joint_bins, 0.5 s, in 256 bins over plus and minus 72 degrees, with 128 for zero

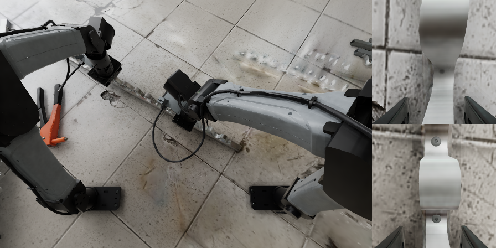R joints 48 112 71 -32 -4 -12, 267 6 20, 14 27 -95, 87 -49 -1, 46. L joints -7 124 91 -49 -17 -66, 440 301 18, 16 26 -95, 86 -51 0, 46. Camera 79 -11 547, 30 1 -95, 0 -100 -1

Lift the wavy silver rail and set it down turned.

128 128 128 128 128 127 99 128 128 128 128 128 128 99
